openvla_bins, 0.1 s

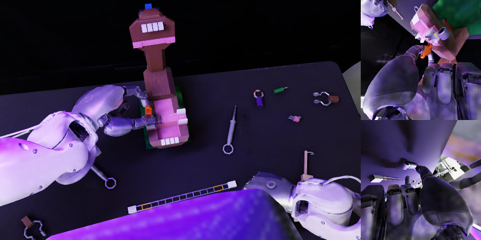R 131 234 727, -46 62 64, 53 77 -36, 32, tips -49 -71 195, -47 -115 200, -27 -77 97, -7 -80 92, 12 -87 82. L -77 -19 676, 67 16 72, -21 -89 40, 18, tips -45 78 187, -44 111 194, -27 81 96, -7 82 90, 12 88 79. Camera 798, 0 -42 -91

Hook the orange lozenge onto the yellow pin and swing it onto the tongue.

128 128 128 128 128 128 91 128 128 128 128 128 128 128 128 128 128 128 128 128 128 128 129 128 129 128 130 126 5 128 128 128 128 128 128 128 128 128 128 128 128 128 128 128
